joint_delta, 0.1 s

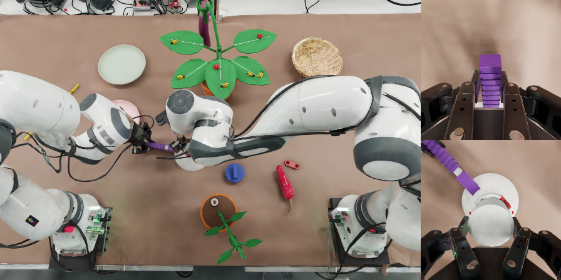R joints 54 31 17 -99 -15 130 38, 243 105 134, 5 1 -100, 65 -76 3, 65. L joints -35 5 -9 -159 -76 164 -51, 268 274 41, -7 -32 -94, 99 -15 -2, 23. Camera -84 17 1053, 35 1 -94, 0 -100 -1

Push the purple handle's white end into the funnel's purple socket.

R485502508473511534479460 L491510490511487507492477
